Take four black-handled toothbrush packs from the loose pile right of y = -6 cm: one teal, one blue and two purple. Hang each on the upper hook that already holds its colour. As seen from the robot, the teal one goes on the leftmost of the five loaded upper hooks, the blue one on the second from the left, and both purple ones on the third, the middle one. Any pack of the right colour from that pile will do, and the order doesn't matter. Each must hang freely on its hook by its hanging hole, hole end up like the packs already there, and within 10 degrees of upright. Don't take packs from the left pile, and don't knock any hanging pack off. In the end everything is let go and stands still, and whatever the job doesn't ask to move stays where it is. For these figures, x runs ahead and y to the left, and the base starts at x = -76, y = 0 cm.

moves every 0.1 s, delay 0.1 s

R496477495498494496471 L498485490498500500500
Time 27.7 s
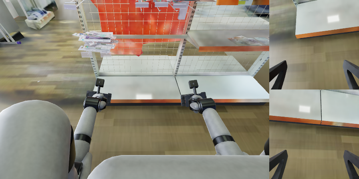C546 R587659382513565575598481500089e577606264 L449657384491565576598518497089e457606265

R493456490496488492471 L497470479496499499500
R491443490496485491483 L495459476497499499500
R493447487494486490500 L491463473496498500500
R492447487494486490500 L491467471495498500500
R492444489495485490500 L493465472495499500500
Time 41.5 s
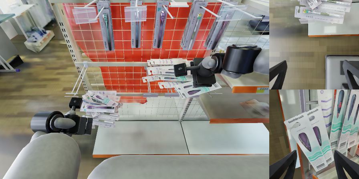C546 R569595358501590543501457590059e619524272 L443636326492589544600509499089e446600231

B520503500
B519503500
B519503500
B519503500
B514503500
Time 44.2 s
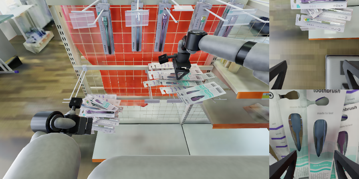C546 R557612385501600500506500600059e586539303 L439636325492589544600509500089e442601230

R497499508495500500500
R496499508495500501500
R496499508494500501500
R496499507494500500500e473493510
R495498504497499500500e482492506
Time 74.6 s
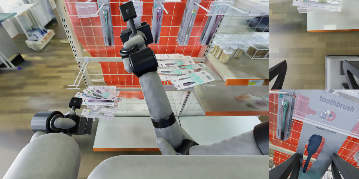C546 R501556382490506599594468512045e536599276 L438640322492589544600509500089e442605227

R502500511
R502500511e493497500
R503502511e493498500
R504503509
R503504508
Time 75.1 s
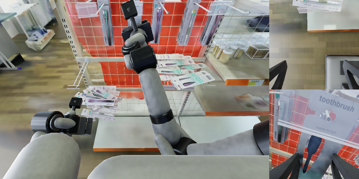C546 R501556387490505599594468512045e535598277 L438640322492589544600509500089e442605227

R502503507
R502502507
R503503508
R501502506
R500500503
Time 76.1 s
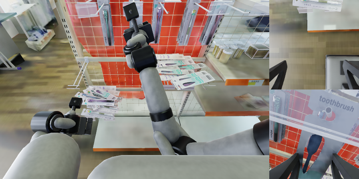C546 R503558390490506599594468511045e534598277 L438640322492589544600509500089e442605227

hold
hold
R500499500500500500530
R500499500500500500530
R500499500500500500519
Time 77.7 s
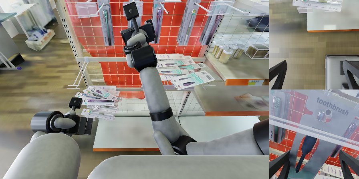C546 R502558390490505599594468511074e534598277 L438640322492589544600509500089e442605227

R498508499
R498508499
R498508499
R498508500
R497508500
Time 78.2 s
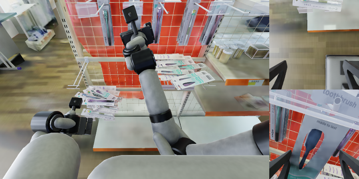C546 R502560391490505599594469511074e534599276 L438640322492589544600509500089e442605227

R498508499
R498508499
R498509499
R497508499
R499504499e495501495
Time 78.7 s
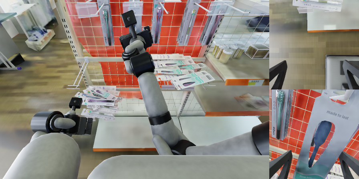C546 R501564391490506599594469512074e534599275 L438640322492589544600509500089e442605227

Re496500496
hold
R499497500
R499497500
R499497499
R499497499
R500497500
R499497500
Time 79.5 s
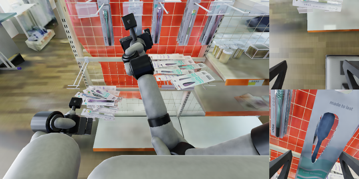C546 R501566391490506599594469511074e533600274 L438640322492589544600509500089e442605227

R499498499
hold
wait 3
R504498492
R508496484
R513504479497497498500
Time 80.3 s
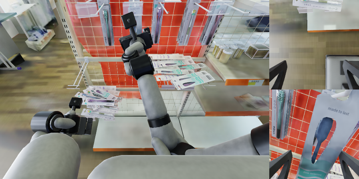C546 R501562388490504599594469511074e536601273 L438640322492589544600509500089e442605227

R516516479494495494500
R519520484492493490500
R518518488490490487500
R522513491490489486500
R528510493491490486500
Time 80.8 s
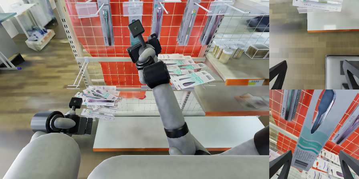C546 R508571380476521595585457531074e551604271 L438640322492589544600509500089e441605227

R529512493491490486500
R531513493491490486500
R533513493491490487496
R532514493490489487500
R534515493490489486500
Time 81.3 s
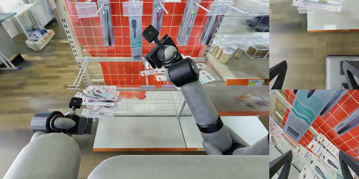C546 R522578376465542584565447554071e575599274 L438640322492589544600509500089e441605227

R535513493490489486500
R534512494491489486500
R534512494491489487500
R534514495491488487500
R534515495491488487500
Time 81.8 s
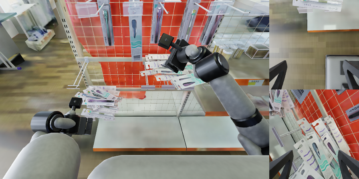C546 R538585374463562569543445572071e594591272 L438640322492589544600509500089e441605227

R535518496490489486495
R535519497489490486495e528472496
R534518498490489487500
R534516500491489487500
R532519500490489486500
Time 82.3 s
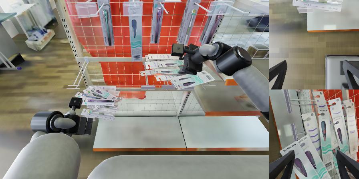C546 R553594372467580550513452587066e606580270 L438640322492589544600509500089e441605227

R529519500490489487500
R527518501490489487500
R523520501490489488500e507472510
R514511502494494492500e505477507
R513506504496495493495
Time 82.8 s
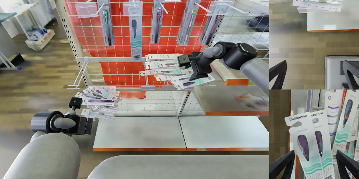C546 R567607372479594528486469594066e610569273 L438640322492589544600509500089e441605227

R511509504495493492495
R512514503494493492500
R504507502497496496500e499486507
R502504503498497497500e500485507
R504501505499497497500
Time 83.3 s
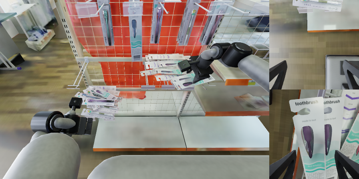C546 R569612372487597519474478594061e610564277 L438640322492589544600509500089e441605227

R506503505498498496500
R502505503498497497500
R499506502497496498500e496490508
R503505502497497497500e497487508
R503501504499498497500
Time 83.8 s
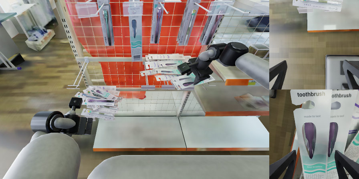C546 R572616373492599514469484594061e609561280 L438640322492589544600509500089e441605227

R500498505
R499499502
Re500494502
Re500494502
R500497502
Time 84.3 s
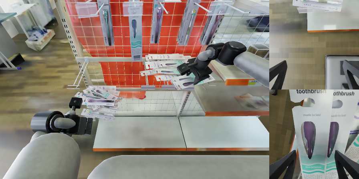C546 R572617374494599513466486593061e608559281 L438640322492589544600509500089e441605227

R500496502
R500498501
R500498501
R500498501
hold
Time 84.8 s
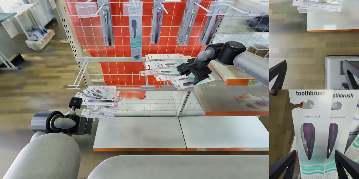C546 R572616374494599514466485593061e608559281 L438640322492589544600509500089e441605227

hold
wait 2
R501503498499499500500
R503507497499498501500
R502507497
R501507498
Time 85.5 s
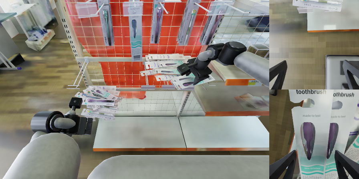C546 R572617374493599513466485593061e608559282 L438640322492589544600509500089e441605227

R501508499e499495502
R500506499e499493502
R498505499
R500503502
R500503501
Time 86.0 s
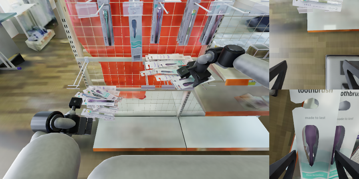C546 R573621374493599513466485593061e608558282 L438640322492589544600509500089e441605227

R498502500
R498501500
hold
hold
hold
R499501500
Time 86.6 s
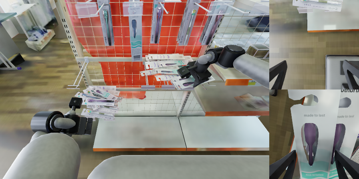C546 R573621374492599513466485593061e607558282 L438640322492589544600509500089e441605227

R499502499
R500502499499500500495
R500501499499500500495
R500501499499500500495
hold
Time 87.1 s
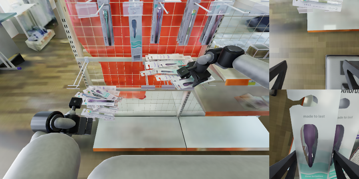C546 R573621375492599513466485593056e607558282 L438640322492589544600509500089e441605227

hold
hold
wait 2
R500499499500500500495
R500499499500500500495
R500499499500500500495
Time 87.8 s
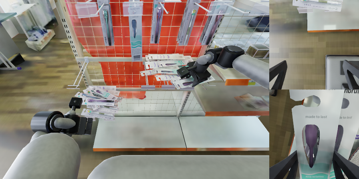C546 R573621375492599513466485593050e607558282 L438640322492589544600509500089e441605227

R500499499500500500495
R500499499500500500495
R499499499500500500495
R499499500500500500495
R499499500500500500495
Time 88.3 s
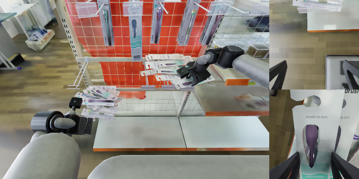C546 R573621375492599513466485593046e607558282 L438640322492589544600509500089e441605227

R500492499500500500509
R500485498
R501480498
R503478500
R502483502e503485500
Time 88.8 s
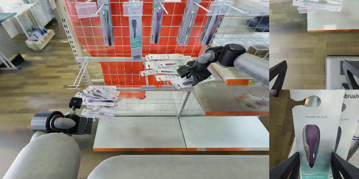C546 R572618372492599512464486592046e608557281 L438640322492589544600509500089e441605227

R502489503e501488501
R502494503
R504496503
R503497502
R503497503
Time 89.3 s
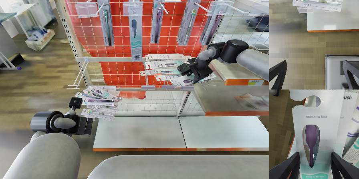C546 R572615373492599512464486592046e609554281 L438640322492589544600509500089e441605227

R502498502
R500497502
R499497501
R500498501
hold
